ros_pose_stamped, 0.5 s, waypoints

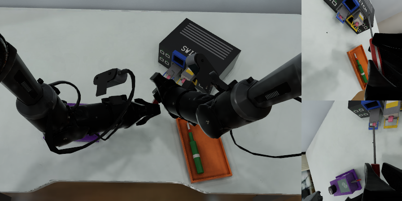R 325 -34 139, 58 37 -73, -41 -64 -65, 26. L 287 -10 138, 38 -75 -54, -24 -65 72, 13. Camera 1 0 707, 48 -1 -88, 0 -100 1
right_pose: {position: {x: 0.3250, y: -0.0341, z: 0.1387}, orientation: {x: -0.876, y: 0.311, z: -0.227, w: 0.291}}
right_gripper: {position: 0.0260}
left_pose: {position: {x: 0.2871, y: -0.0099, z: 0.1380}, orientation: {x: 0.878, y: -0.027, z: 0.231, w: 0.419}}
left_gripper: {position: 0.0135}

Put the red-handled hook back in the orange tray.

right_pose: {position: {x: 0.3261, y: -0.0346, z: 0.1395}, orientation: {x: -0.875, y: 0.311, z: -0.228, w: 0.293}}
right_gripper: {position: 0.0000}
left_pose: {position: {x: 0.2875, y: -0.0097, z: 0.1374}, orientation: {x: 0.877, y: -0.030, z: 0.230, w: 0.420}}
left_gripper: {position: 0.0343}
